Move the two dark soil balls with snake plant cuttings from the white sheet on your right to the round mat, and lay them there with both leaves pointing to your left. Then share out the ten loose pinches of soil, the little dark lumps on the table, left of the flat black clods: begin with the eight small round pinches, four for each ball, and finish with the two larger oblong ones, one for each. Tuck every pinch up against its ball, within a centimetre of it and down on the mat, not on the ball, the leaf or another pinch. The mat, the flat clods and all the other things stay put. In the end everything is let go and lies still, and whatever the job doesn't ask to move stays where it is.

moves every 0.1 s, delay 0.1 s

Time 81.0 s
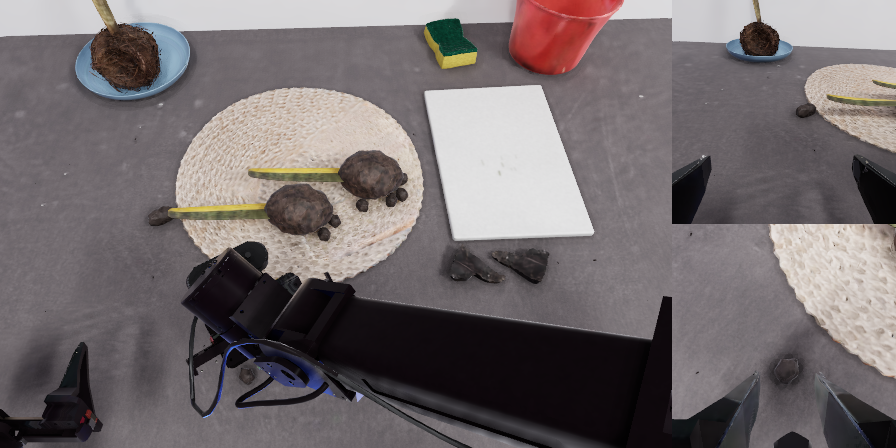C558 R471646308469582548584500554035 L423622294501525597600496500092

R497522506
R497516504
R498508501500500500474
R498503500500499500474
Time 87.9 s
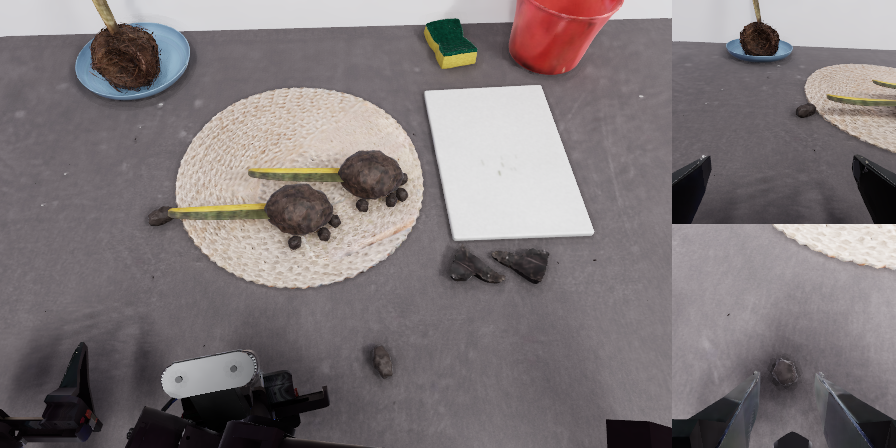C558 R471645288486575565598499522035 L423622294501525597600496500092

hold
hold
R500505503
R499511505
R499518507
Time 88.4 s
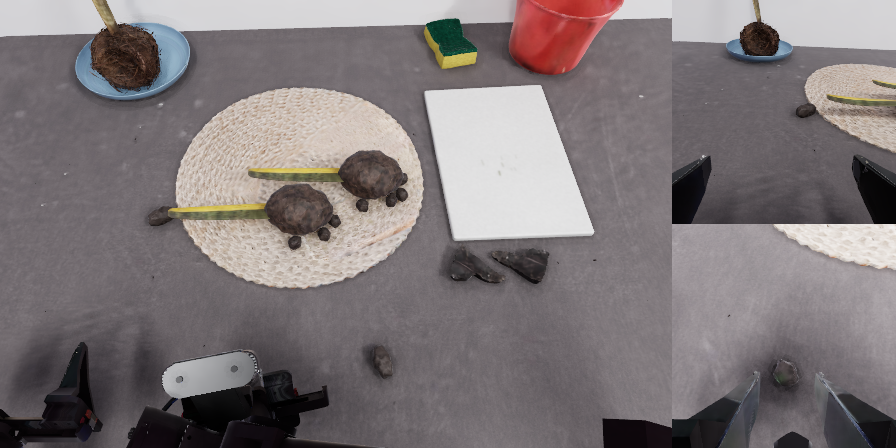C558 R470647289486574566598499522035 L423622294501525597600496500092

R499519506
R498513504
R498506502500499500474
R499502500500499500474
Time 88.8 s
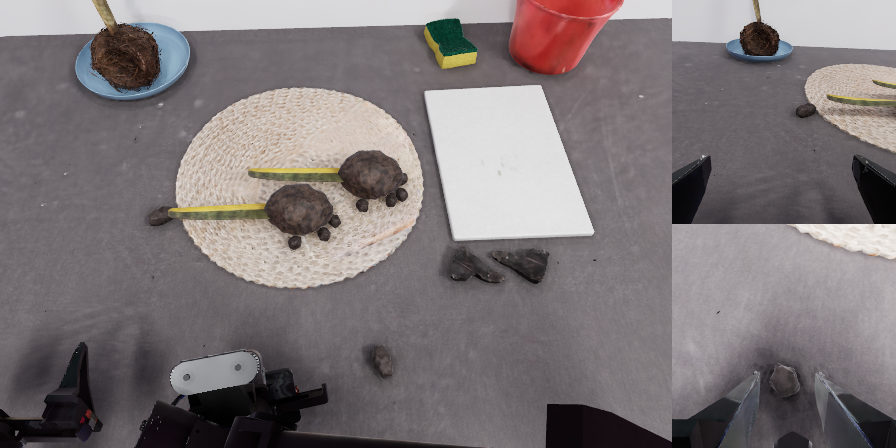C558 R470652291486574566598499522023 L423622294501525597600496500092

R500501500500500500485
R501502500499500500495
R500502499499500500495
hold
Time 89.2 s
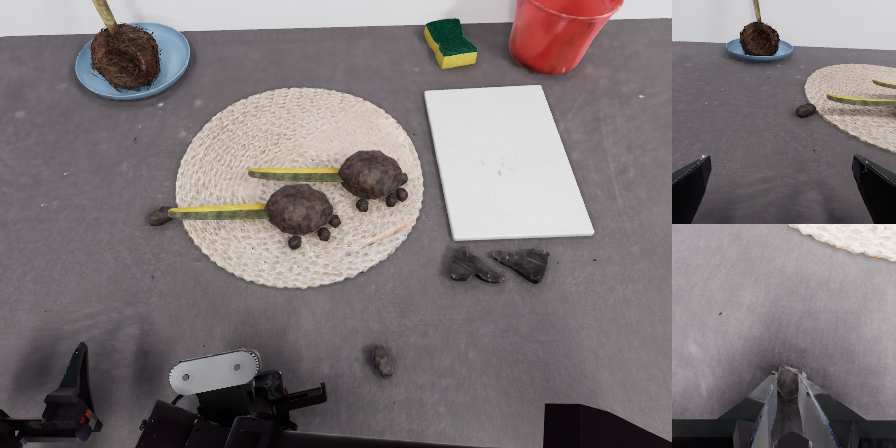C558 R470652291486574566598499522013 L423622294501525597600496500092

R500489499499500500505
R500477499
R500479500
R499489500
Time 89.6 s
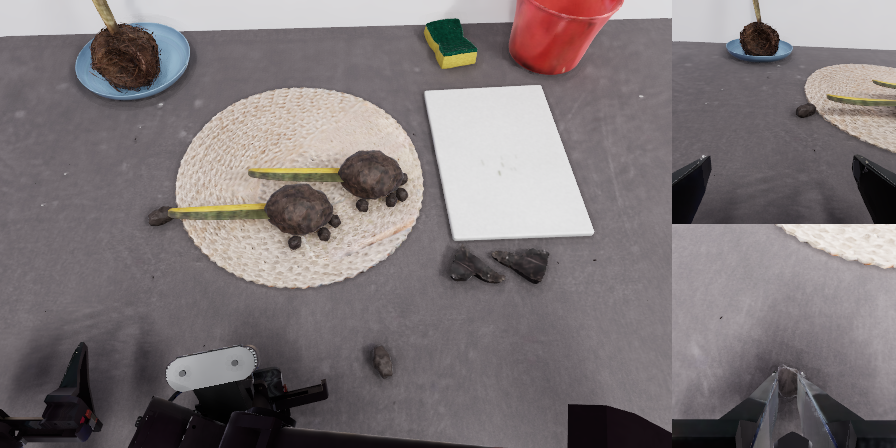C558 R470646291486574566598499522012 L423622294501525597600496500092

hold
hold
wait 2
R501495509500504502500
R502490520500508503500
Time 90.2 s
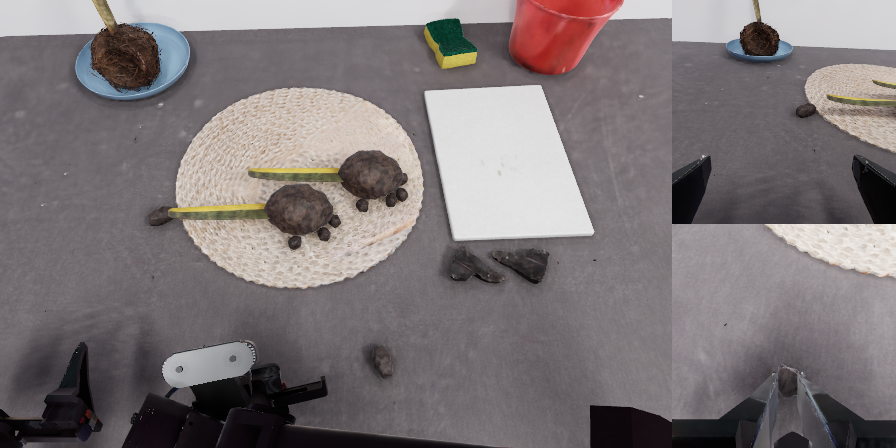C558 R470646291487574566598498522012 L423622294501525597600496500092

R503488531501511503500
R506491536501513503500
R507493534501513502500
R505494534501513503500
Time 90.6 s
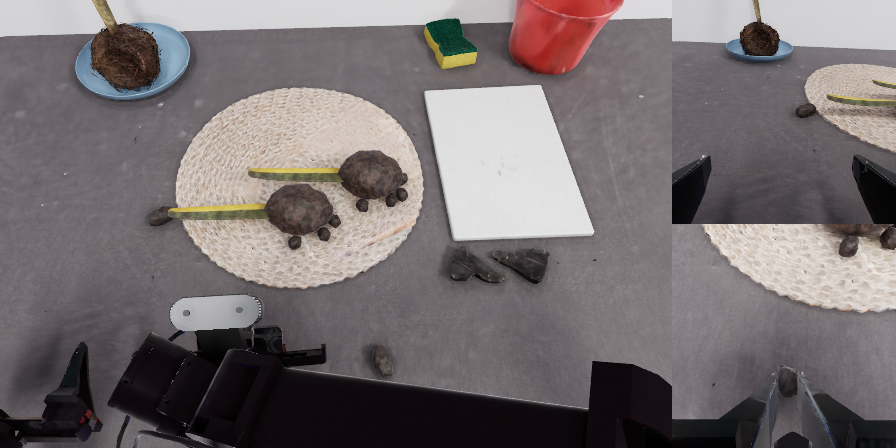C558 R471642304493574567600503506012 L423622294501525597600496500092

R505495536501513503500
R506496538501514503500
R507498538501514502500
R507500537501514502500
